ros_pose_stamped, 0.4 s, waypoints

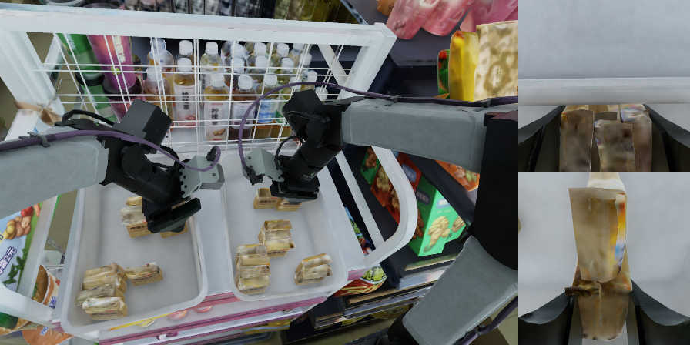R 334 -241 48, 7 26 -96, 99 -13 4, 30. L 344 4 42, -4 -55 -84, -100 3 2, 58. Camera 61 -2 566, 54 -28 -80, -28 -95 15
right_pose: {position: {x: 0.3345, y: -0.2410, z: 0.0482}, orientation: {x: -0.743, y: -0.655, z: -0.115, w: 0.076}}
right_gripper: {position: 0.0303}
left_pose: {position: {x: 0.3440, y: 0.0039, z: 0.0424}, orientation: {x: 0.668, y: -0.687, z: 0.191, w: 0.213}}
left_gripper: {position: 0.0581}

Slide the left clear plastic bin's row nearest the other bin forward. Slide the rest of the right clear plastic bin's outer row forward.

right_pose: {position: {x: 0.3173, y: -0.2435, z: 0.0820}, orientation: {x: -0.744, y: -0.655, z: -0.109, w: 0.081}}
right_gripper: {position: 0.0167}
left_pose: {position: {x: 0.3351, y: -0.0075, z: 0.0845}, orientation: {x: 0.671, y: -0.682, z: 0.197, w: 0.213}}
left_gripper: {position: 0.0444}
